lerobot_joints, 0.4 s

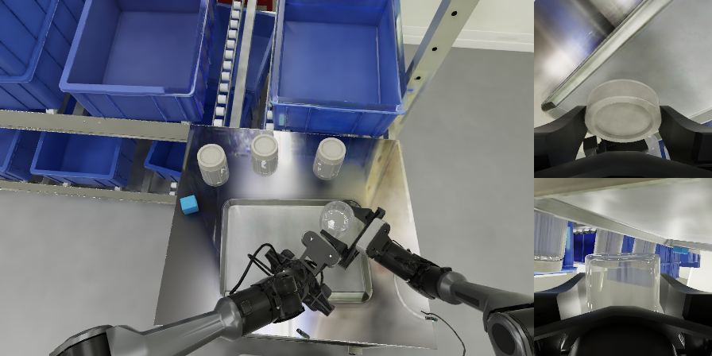R joints 12 108 -36 -46 -60 6, 367 -93 81, 60 77 -23, -80 57 -17, 74. L joints -59 98 -67 16 40 -30, 232 -18 98, 35 -26 -90, 64 76 3, 72. Camera 73 58 819, 48 3 -88, 7 -100 1
{"right_j1.pos": 12.4, "right_j2.pos": 108.5, "right_j3.pos": -35.8, "right_j4.pos": -46.3, "right_j5.pos": -59.8, "right_j6.pos": 6.0, "right_grip.pos": 87, "left_j1.pos": -58.8, "left_j2.pos": 98.5, "left_j3.pos": -66.6, "left_j4.pos": 15.6, "left_j5.pos": 40.1, "left_j6.pos": -29.9, "left_grip.pos": 84}

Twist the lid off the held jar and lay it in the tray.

{"right_j1.pos": 14.7, "right_j2.pos": 111.8, "right_j3.pos": -47.4, "right_j4.pos": -52.7, "right_j5.pos": -55.4, "right_j6.pos": 21.8, "right_grip.pos": 67, "left_j1.pos": -57.0, "left_j2.pos": 108.8, "left_j3.pos": -73.3, "left_j4.pos": 13.7, "left_j5.pos": 40.6, "left_j6.pos": -34.4, "left_grip.pos": 67}
